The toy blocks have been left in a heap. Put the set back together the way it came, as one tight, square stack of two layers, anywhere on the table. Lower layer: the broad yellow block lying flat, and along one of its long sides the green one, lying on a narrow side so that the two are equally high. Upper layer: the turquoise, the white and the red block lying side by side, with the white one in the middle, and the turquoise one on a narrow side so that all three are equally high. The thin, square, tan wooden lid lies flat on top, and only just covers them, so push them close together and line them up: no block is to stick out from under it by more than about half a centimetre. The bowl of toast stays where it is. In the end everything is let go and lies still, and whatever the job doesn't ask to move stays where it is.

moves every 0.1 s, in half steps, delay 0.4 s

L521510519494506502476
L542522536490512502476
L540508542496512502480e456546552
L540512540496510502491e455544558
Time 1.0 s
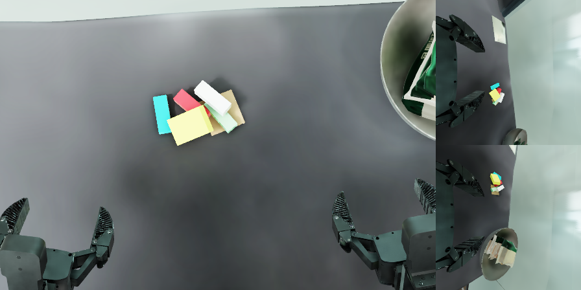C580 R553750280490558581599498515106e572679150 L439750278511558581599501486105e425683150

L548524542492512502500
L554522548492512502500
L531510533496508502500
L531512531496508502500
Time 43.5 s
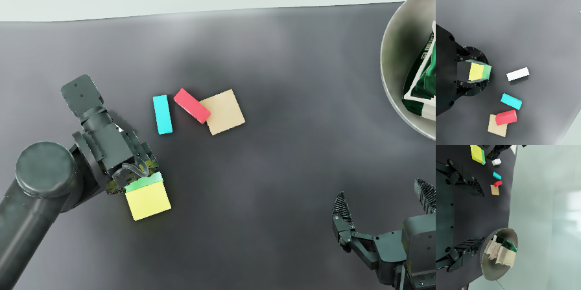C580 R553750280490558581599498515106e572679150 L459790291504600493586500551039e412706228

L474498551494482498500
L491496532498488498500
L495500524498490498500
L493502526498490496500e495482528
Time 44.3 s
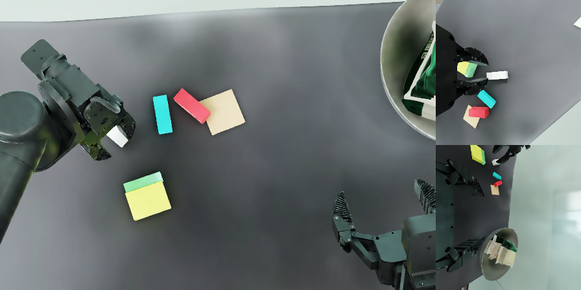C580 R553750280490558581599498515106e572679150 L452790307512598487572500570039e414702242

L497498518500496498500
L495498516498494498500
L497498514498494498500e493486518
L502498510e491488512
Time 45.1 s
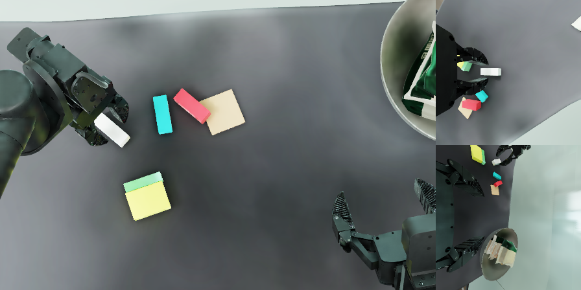C580 R553750280490558581599498515106e572679150 L449790313514598486566501575039e414698249

hold
L498508502
L498514502502500500500
L500514502
L502512500
L502514500
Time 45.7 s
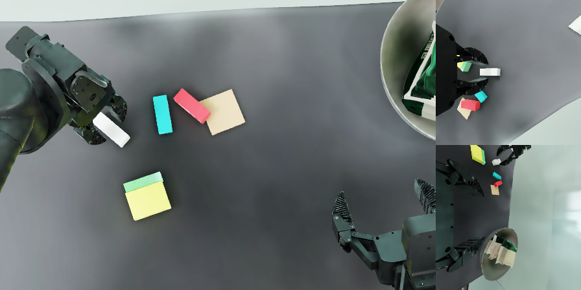C580 R553750280490558581599498515106e572679150 L448791313514598486566501575039e413697249

L502514500
L504510500
L502504500502502500476
L504500502502502500476e494494504
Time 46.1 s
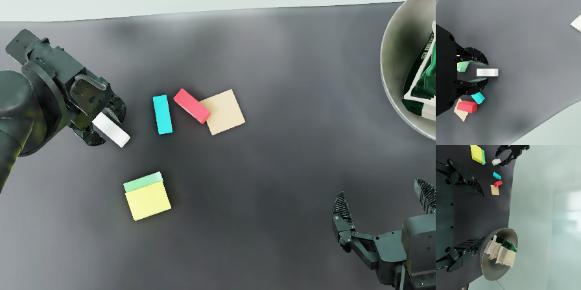C580 R553750280490558581599498515106e572679150 L447794313514598487566501575039e414697250

L502500500500500500483
L496500500500500502492
L498500500500500500492
L500500498500500500492
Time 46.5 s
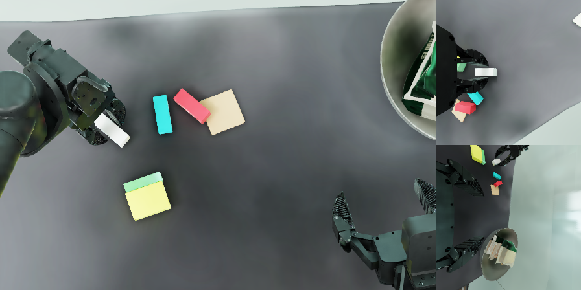C580 R553750280490558581599498515106e572679150 L448795313514598487566500575023e415697250

hold
hold
hold
hold
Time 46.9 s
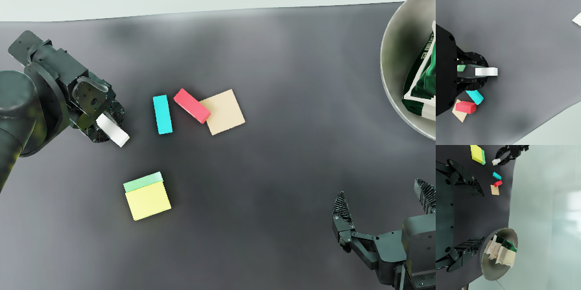C580 R553750280490558581599498515106e572679150 L448795313514598487566500575023e414696250

hold
L500488502
L502476500
L513470477500488500490
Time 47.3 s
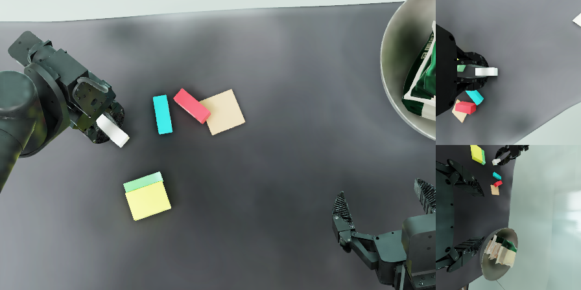C580 R553750280490558581599498515106e572679150 L448795313514598487566501575023e413697249

L526470453500474500490
L526484453500480498490
L528486451500480498490
L526482445500472500490e473512441
L524490457500482498490e476502463
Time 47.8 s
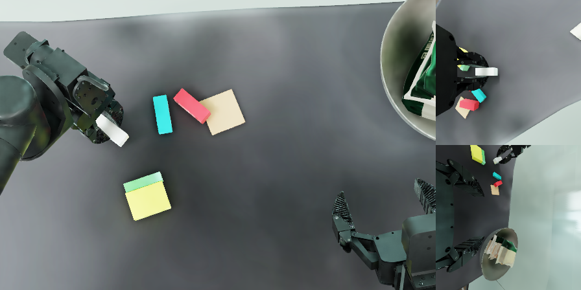C580 R553750280490558581599498515106e572679150 L450789309514598488559501581023e410699244

L520494463502482498490
L520490463502470500490
L524492453500466500490
L526492459500466498490
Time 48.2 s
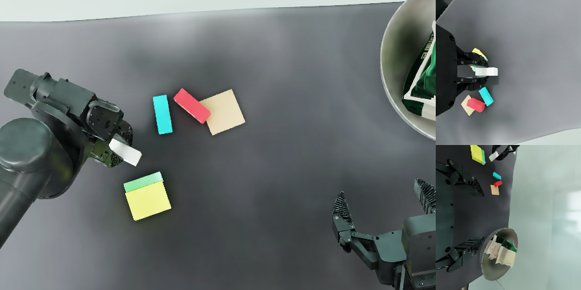C580 R553750280490558581599498515106e572679150 L455786300516598491546501589023e406702232

L526494465500466498490e501508470
L521496469500466498490e501504478
L517496473500468500490
L515498475500468500490
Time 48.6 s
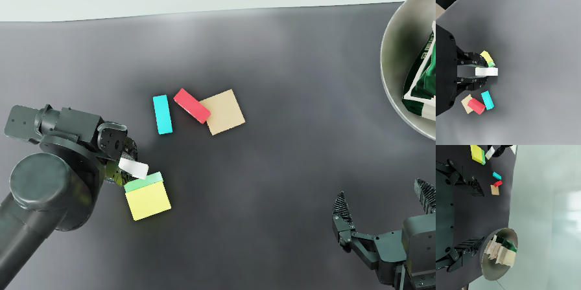C580 R553750280490558581599498515106e572679150 L458785292517598496523500597023e406705223

L517498483500482498490
L511498486500484498490
L506498490502478500490e504502496
L513500485500478498490e504502498
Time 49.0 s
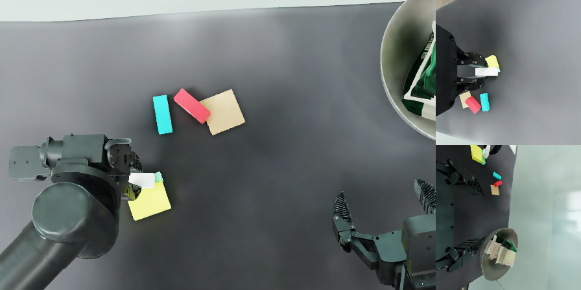C580 R553750280490558581599498515106e572679150 L461784287518598501497500600023e408707218

L508498492500490500490
L506498496500488500490
L510500490500482500490
L513500487500480498490
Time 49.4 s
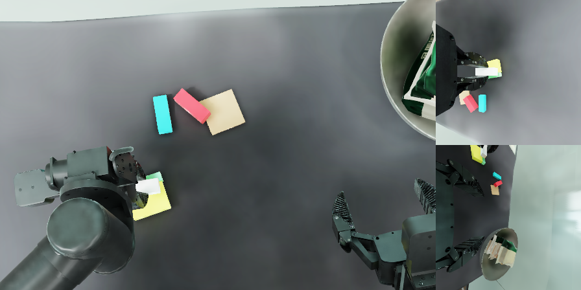C580 R553750280490558581599498515106e572679150 L463784284518598503483500599023e410708215

L510500490502486498490e504502498
L506500496502494500490e496498506
hold
L500498506
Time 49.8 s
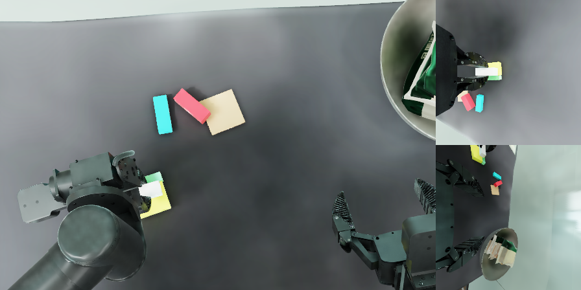C580 R553750280490558581599498515106e572679150 L463784282517598505472500596023e412709214

L498498504
L500498504
hold
hold
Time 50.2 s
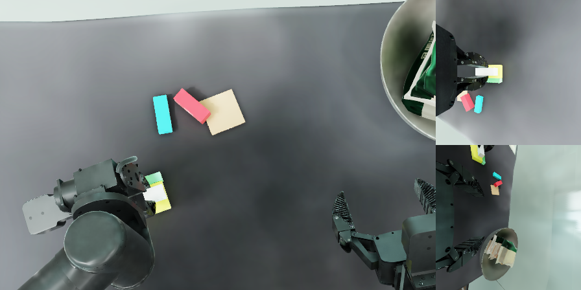C580 R553750280490558581599498515106e572679150 L464784281517598506470500595023e412709214

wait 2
L500508500
L500514500
L500516498
L500514496
L500514496
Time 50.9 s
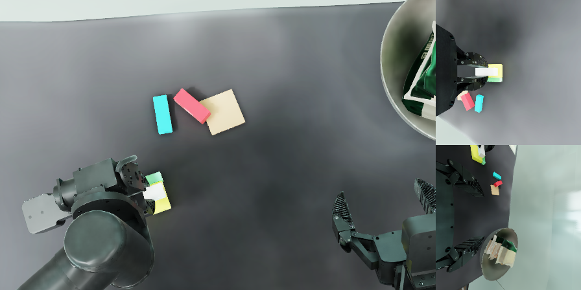C580 R553750280490558581599498515106e572679150 L464784282517598507470498595023e412709214

L502516496
L502514494
L502506494
L502502496
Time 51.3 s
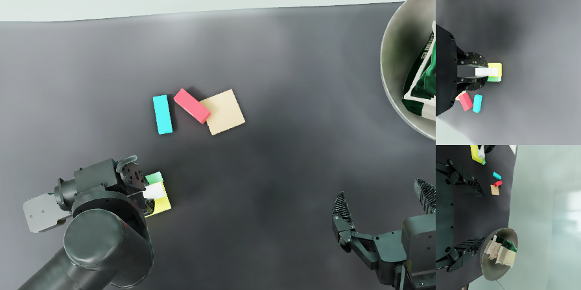C580 R553750280490558581599498515106e572679150 L464787282517598507470498595023e413709214

L502502496
hold
L502502496
hold
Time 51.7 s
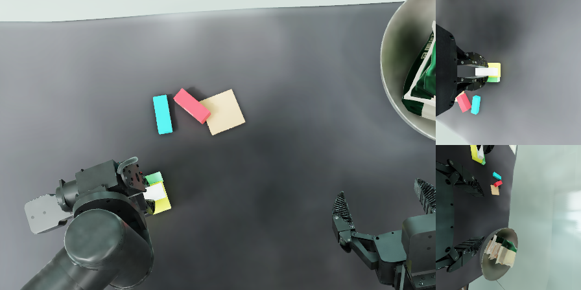C580 R553750280490558581599498515106e572679150 L464788282517598507470499595023e413709213

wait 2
L500502500
L500504500
L500502500500500498514
L500500500500500498512
L498500502500500500509
L500498502
L500492502
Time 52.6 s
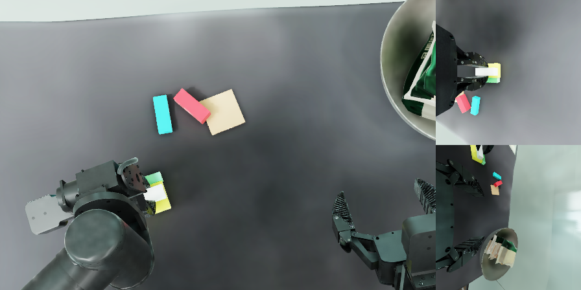C580 R553750280490558581599498515106e572679150 L464789282518598506470499595025e414709213

L498486502
L498480502
L498476502
L505482528502504494500
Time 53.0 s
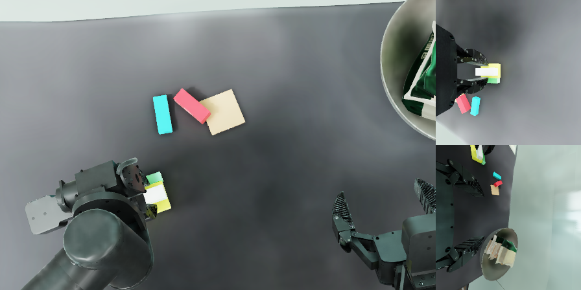C580 R553750280490558581599498515106e572679150 L464789281518598506470500595034e413709213

L509490556504508490500
L505500574504506490540e498496542
L509506576505506488540e506496544
L504504554504504494538
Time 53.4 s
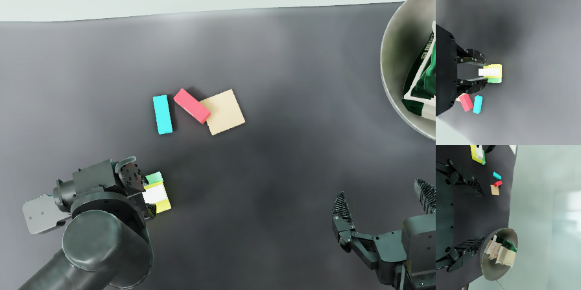C580 R553750280490558581599498515106e572679150 L466785283520598506471500596034e413709215

L504508552502504494520
L511514561503508488509
L502506552502504492500
L500508546500502494500
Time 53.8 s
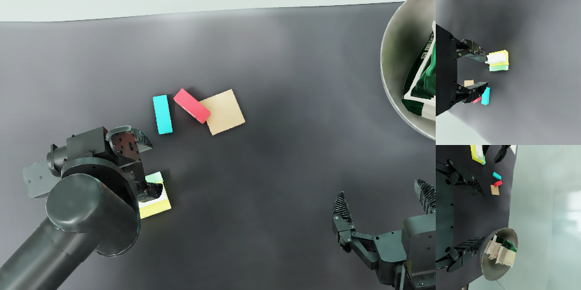C580 R553750280490558581599498515106e572679150 L466786296527596508476499597073e413708222

L510510548500504492500
L506508550502504494500
L503504530
L503504524502502496500
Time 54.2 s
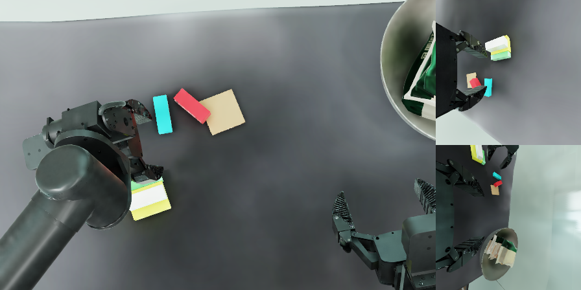C580 R553750280490558581599498515106e572679150 L469788305533594506480500598082e415708228

L505504524500502494500
L503502526500502496500
L503502524
L503502518502500496500
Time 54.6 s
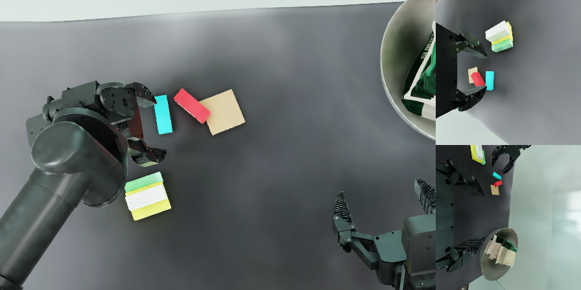C580 R553750280490558581599498515106e572679150 L470790312537593507483500599082e417707233

L503502516
L501504516500502498500
L505500518
L503500512500502498500
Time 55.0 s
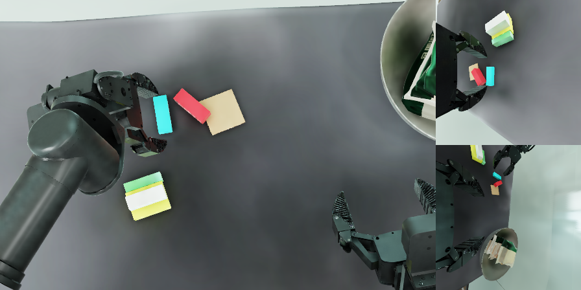C580 R553750280490558581599498515106e572679150 L470790316539592507484499599082e419706237

L504500506
hold
hold
hold
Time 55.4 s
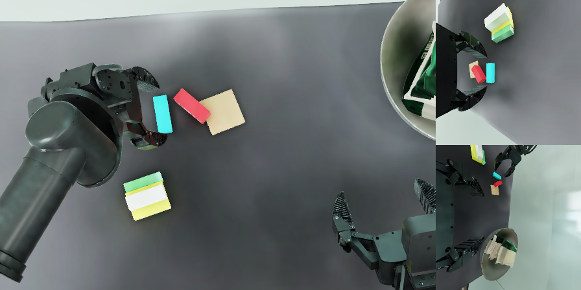C580 R553750280490558581599498515106e572679150 L471791319540591506486499599082e420705239

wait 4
L500512500
L500520500500498498500
L498518500
L498514500
L498514500
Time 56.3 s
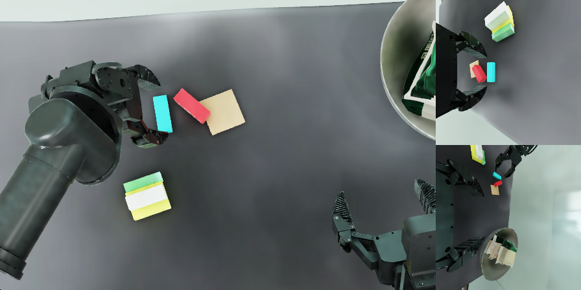C580 R553750280490558581599498515106e572679150 L471792320541591507486499599082e420705240

L500514500
L498514500
L500510500
L500508500
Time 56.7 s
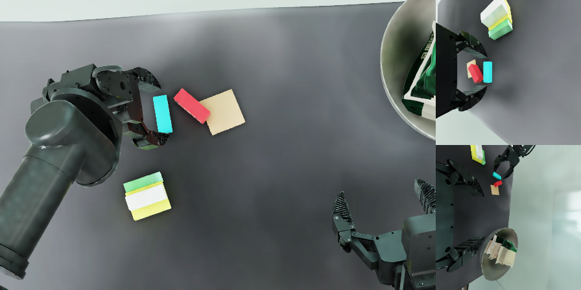C580 R553750280490558581599498515106e572679150 L471795320541591507485500599082e421705240

L500508500e494494508
L500506500500500500476e492494508
L492504500500502502476
L492502500500500502482
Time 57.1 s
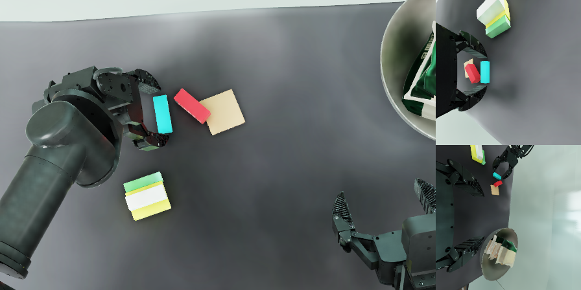C580 R553750280490558581599498515106e572679150 L471798320541591507485500599082e422705241

L494502500500500500492
L494502500500500500492
L492502500500500502492
L494502500
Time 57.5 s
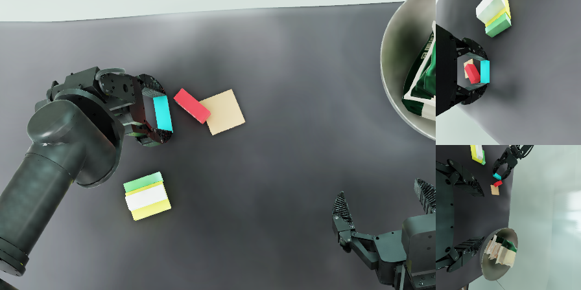C580 R553750280490558581599498515106e572679150 L472798320542591507485500599067e422704242

L496500500
hold
hold
hold
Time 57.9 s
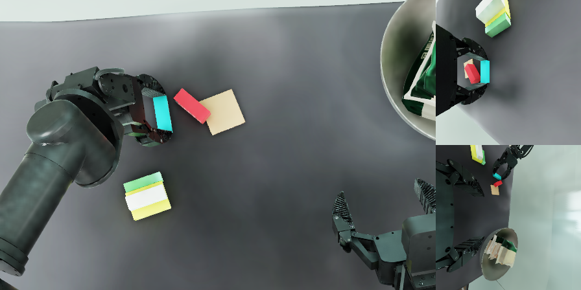C580 R553750280490558581599498515106e572679150 L471798320542591507485499599067e421704242

hold
L500488500
L500478500
L502470494506512506490
L503466486513524515490
L505468478515530517490
